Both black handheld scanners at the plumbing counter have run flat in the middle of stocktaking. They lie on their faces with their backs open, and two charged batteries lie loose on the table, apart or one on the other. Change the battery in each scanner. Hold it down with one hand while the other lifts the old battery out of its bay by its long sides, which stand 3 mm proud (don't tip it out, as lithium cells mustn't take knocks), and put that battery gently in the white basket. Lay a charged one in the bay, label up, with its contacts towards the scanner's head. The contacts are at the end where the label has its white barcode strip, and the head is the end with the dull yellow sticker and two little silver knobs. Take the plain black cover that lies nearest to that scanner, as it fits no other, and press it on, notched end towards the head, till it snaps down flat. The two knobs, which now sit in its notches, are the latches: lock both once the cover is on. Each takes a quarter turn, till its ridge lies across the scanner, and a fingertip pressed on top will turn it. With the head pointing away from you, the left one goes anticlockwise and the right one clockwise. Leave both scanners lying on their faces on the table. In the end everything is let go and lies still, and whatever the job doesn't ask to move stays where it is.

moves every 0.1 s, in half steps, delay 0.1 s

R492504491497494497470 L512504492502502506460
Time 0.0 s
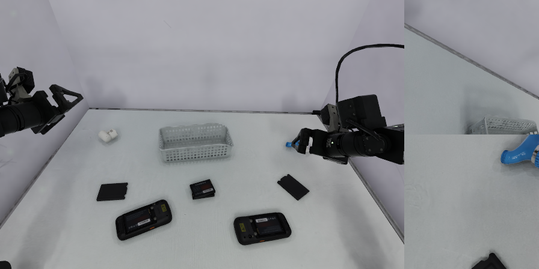C541 R578610364484573566596526494094 L409583374531535588577436499095

R487506482495490497470 L522508483502506511460
R473514465489480494482 L543516468505510524460
R461516449485470489500 L557514453512514535460
R462512453486472491500 L546502458515512532460
R461512449486468491500 L544500459515512535470
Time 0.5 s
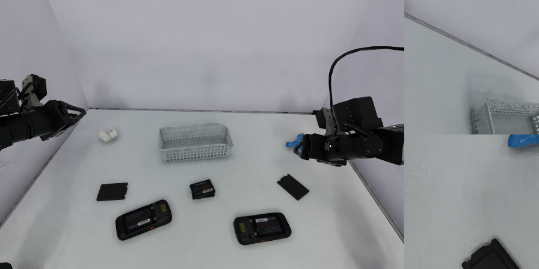C541 R575613360482578560597523499065 L418587369534539586582443494023

R461508446486466491500 L542506460516510539487
R462504451489468491500 L538512464513510536500
R457504445488466489500 L547518457513512539500
R457504442488464489500 L546514458514510541500
R462500451489468491500 L535512464513508536500
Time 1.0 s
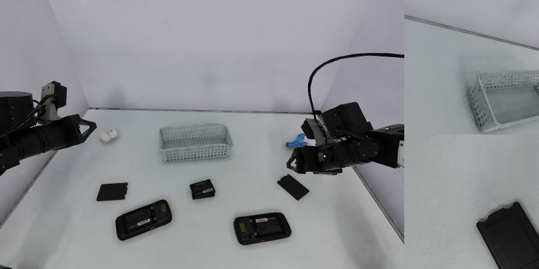C541 R568617351477585548597519514065 L428590361535540585590460481000

R461500449489466491500 L542512460514510538500
R460500448486464491500 L540514460514508541500
R461496455491468492500 L532512467513506536500
R457496453488466492500 L541514462514508538500
R454498453486464491500 L538516462516506539500
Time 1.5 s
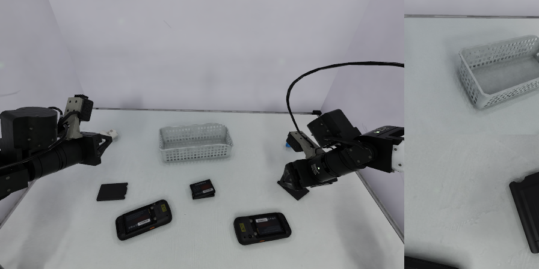C541 R562621340474591534594515531065 L441594352537543583593481468000

R457498460488468492500 L529514467515504535500
R456502456485466492500 L538512464514506538500
R460506450484466490500 L536514466516506539500
R460502458486468493500 L530516474513502536500
R458504452485466492500 L541522467513506539500
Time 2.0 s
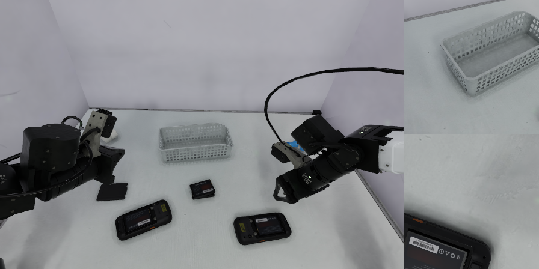C541 R555623331475595520587514547065 L452597343536544582591503459000

R457504450485464492500 L539522469513504542500
R459500456486468493500 L533514474513504536500
R461502455486468493500 L540508470513506536500
R462502453485470492500 L545496472516506534500
R466500461486472493500 L543488479516504528500
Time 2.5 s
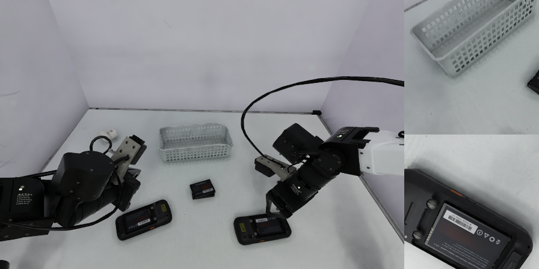C541 R548627322478597506578514561065 L461605334533549581583525451000

R470498468488476495500 L550492472516508531500
R479496476490482498500 L550496472517506535500
R483492480493486498500 L544494478516504531500
R485490486503458500500 L550496470516508534500
R488488492510432502500 L549498468517508535500
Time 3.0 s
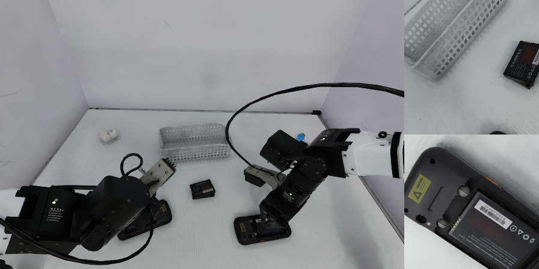C541 R544628317481598498571515568065 L473609326531551580571544445000

R492488497513428502500 L543494476516506531500
R490488498515416503500 L549500471516508534500
R490488498518406503500 L549502468516508537500
R490488498515414503500 L545498472515506532500
R490488498518408503500 L549502468516508534500
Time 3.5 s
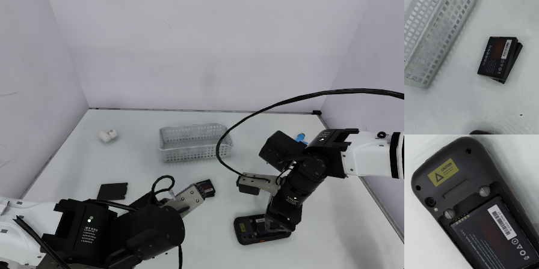C541 R544628316481598498537509592065 L484612318528552581555560442000

R490488498518404503500 L548504467517510538500
R490488498517412504500 L543500473516508534500
R490488498511438504500 L549502468517510538500
R490488498507462502500 L548504467518510540500
R490488498503478503500 L542500472517510535500
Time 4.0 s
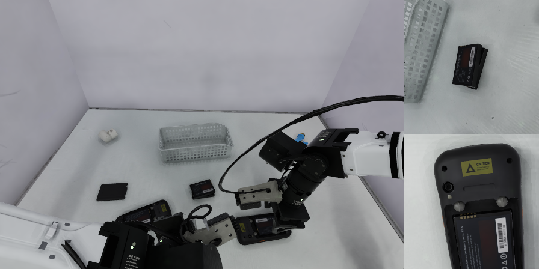C541 R544628316481598498494501600065 L496616310525553581537572441000

R490488498501486502500 L545504466517512538500
R490488498500490503500 L543506468518512542500
R490488498498492501500 L543498473519510537500
R493488498498494501500 L547506472518512540500
R495494497 L545510472518512542500
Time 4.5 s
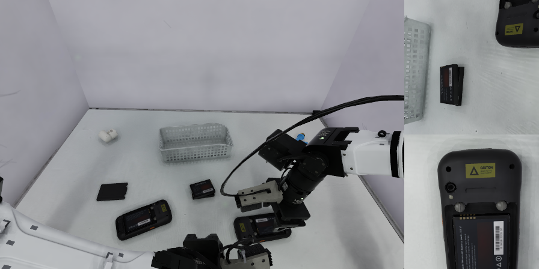C541 R544627317481598498487499599065 L508620302523553581516580443000

R500498494 L547504478518512540500
R500502494 L546510489516510534500
L535510504515508529500
L533506514515506524500
L530502513514504519500
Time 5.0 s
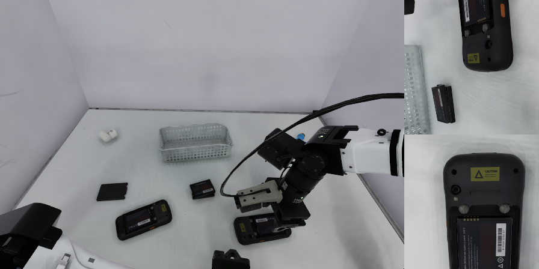C541 R543627316481598496485501599065 L519625297520554582498584446000

L524500516513504515500
L517494517513502512500
L511492522511500509500
L511490525511498506500
L511490528510496505500
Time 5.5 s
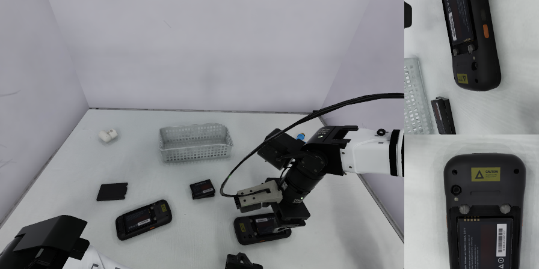C541 R543627316481598496485501599065 L524629296520553582491585447000

L511492531510496505500
L512494529510496505500
L508492528510498505500
L504490523508498503500
L501486520510498502500
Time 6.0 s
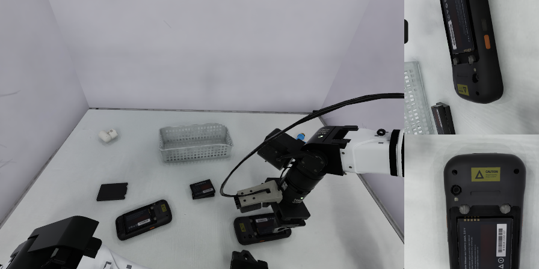C541 R543627316481598496485501599065 L526630298519553582490585448000

L502486517508496501500
L502486517508496501500
L500486518508496501500
L499488517508496501500
L496492514507498502500
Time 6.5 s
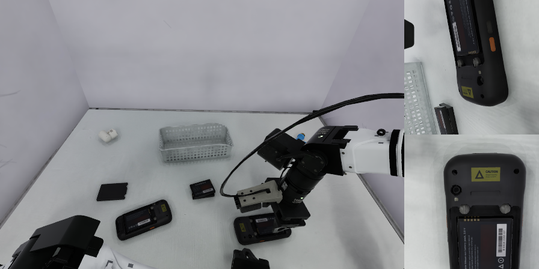C541 R543627316481598496485501599065 L527629299519552583490586449000

L498494507
hold
hold
hold
hold
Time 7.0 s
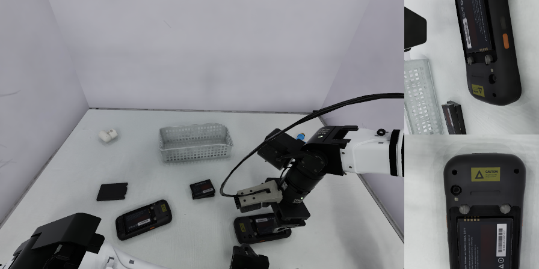C541 R543627316481598496485501599065 L526628301518549585490587452000

R500512506501500502500 L505508509
R499526511503500503500 L508514522499500498500
R499546517507498505500 L516522537499498496500
R500564518507498505500 L521526548499496493500
R505568515505496503500 L522530553498496491500
R503558519505496503500 L524530548498498491500
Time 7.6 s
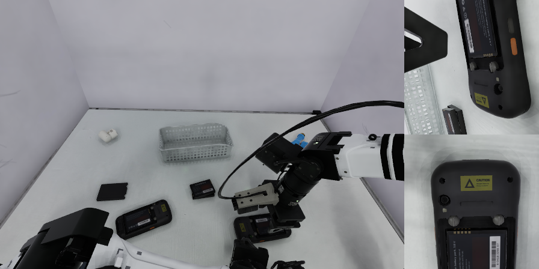C541 R542632317479598498485498599065 L527631306516549586490587452000

R503538516505496503500 L523518530496500490500
R504522510504496505500 L520522517496502493500
R507514502 L517528507496504495500
R511514498 L513530502495504497500
R513514494 L507532502494502500500
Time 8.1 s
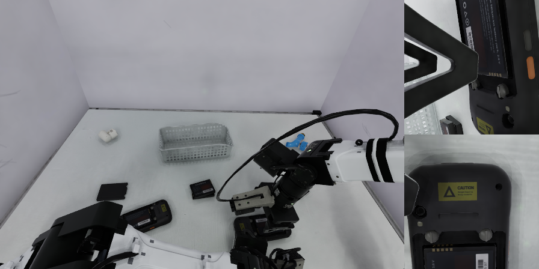C541 R541636320476597501485495599065 L529634312516548586491588453000

R513514494 L503530500
R510510494 L502530499494502500500
R506504498 L503526497494502500500
L502526496494502500500
L500528494494500500500
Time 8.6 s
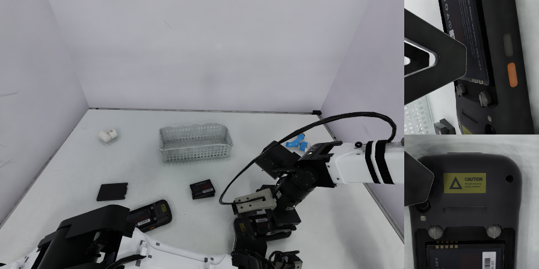C541 R542638319477597500484496599065 L530638313515548586489588453000

L499528493494500500500
L500522494494500500500
L502518493493502498500
L502518493493502498500
L502518493493502498500
L502518493493502498500
L502518493493502498500
L502518493493502498500
L500518494493502498500
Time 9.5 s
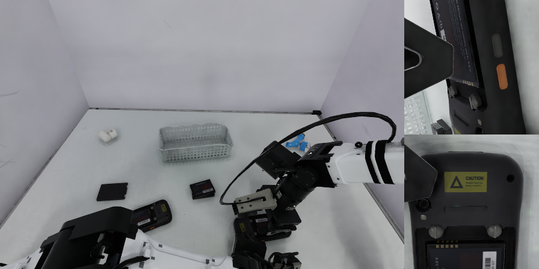C541 R543638319477597500483496599065 L529639313514548587489588453000

L498516494494500500500
L496516495
L495516494494500502500
L495516494
L495514494
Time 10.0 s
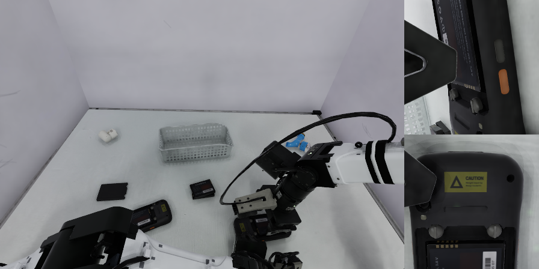C541 R543638319477597500483496599065 L530639313515548587491588453000

L495514494495502504500
L496514495495502504500
L495514497495502504500
L496514495495502504500
L496514495497502505500
L496514495495502504500
L496514495495502504500
L495514497495502504500
R502504499497502497500 L495514497495502504500
R504510499 L495514497497502505500
R506514498495502494500 L496514495494502505500
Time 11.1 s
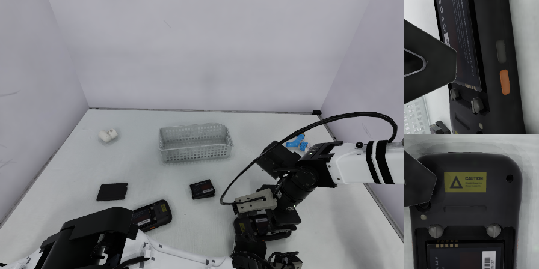C541 R543638320476597500483496599065 L530639313515547587492588453000

R507520496493502492500 L496514495494502505500
R509526495492502491500 L496514495494502505500
R510530494491502489500 L496514495494502505500
R510532494491502489500 L496514495494502505500
R510532494491502489500 L496514495494502505500
R509526495492502491500 L496514495494502505500
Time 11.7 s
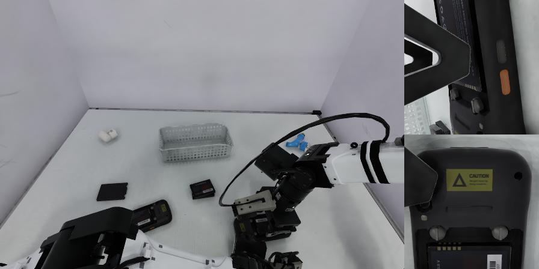C541 R543640319478598498483498599065 L530639313515547587492588454000

R507522496493502492500 L496514495494502505500
R506518498495502494500 L496514495494502505500
R506516498495502494500 L496514495494502505500
R506516498495502494500 L496514495494502505500
R506516498495502494500 L496514495494502505500
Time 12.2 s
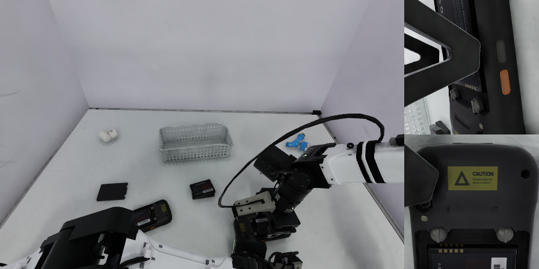C541 R543641319479598497483500599065 L530639313515547587492588454000

R506512498496502495500 L496514495494502505500
R504506499 L496514495494502505500
R503506497 L496514495494502505500
R503506497 L496514495494502505500
R504506499 L496512495494502505500
R504506499 L496512495495502504500
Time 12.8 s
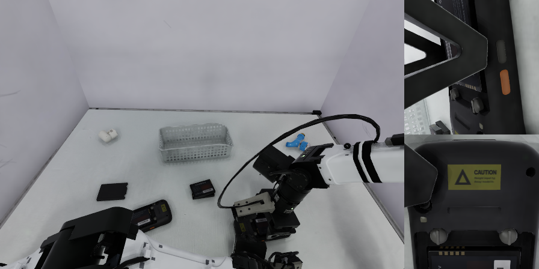C541 R544642319480598496484501599065 L530639313515547587492588454000

R504506499 L496512495495502504500
R503506497 L496512495495502504500
R504506499 L496512495495502504500
R504506499 L496512495495502504500
R504506499 L496512495495502504500
R504506499499500496473 L496512495494502505500
R504506499499500496473 L496514495495502507500
R503506495497498497483 L496512495494502505500
R505506493497498497489 L496512495495502504500
